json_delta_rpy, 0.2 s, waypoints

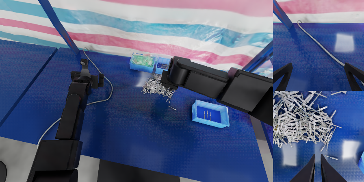R 529 -141 72, -2 2 -100, -27 -96 -1, 10. L 616 252 77, 85 5 -52, -1 -99 -13, 99. Base. Camera 221 23 584, 50 -1 -86, -1 -100 1

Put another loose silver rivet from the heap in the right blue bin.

{"right": {"position": {"x": 18.0, "y": 20.2, "z": 1.6}, "rotation": {"roll": -0.4, "pitch": -0.5, "yaw": 0.1}}, "left": {"position": {"x": 0.0, "y": 0.0, "z": 0.1}}}
